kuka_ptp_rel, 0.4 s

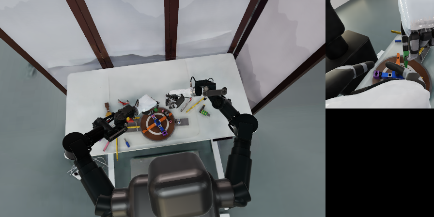R joints 82 -20 6 48 -32 47 -4, 439 -28 230, -64 64 -43, 76 60 -24, 17, tips -29 134 182, -35 168 191, -34 130 137, -57 133 135, -75 133 133. L joints -81 31 7 -83 79 2 0, 448 42 177, -17 -42 -89, 59 -77 25, 16, tips 46 131 180, 53 164 188, 48 129 136, 70 130 131, 89 132 128. Camera 40 19 1244, 36 -2 -93, -8 -100 -2

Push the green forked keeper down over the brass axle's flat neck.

R: PTP_REL {A1 1.49, A2 -0.02, A3 -3.82, A4 -0.18, A5 1.81, A6 -0.77, A7 2.07}
R: GRIP(22.5)
L: PTP_REL {A1 -0.24, A2 -2.26, A3 1.90, A4 5.40, A5 2.03, A6 -1.81, A7 -3.57}
L: GRIP(0.0)
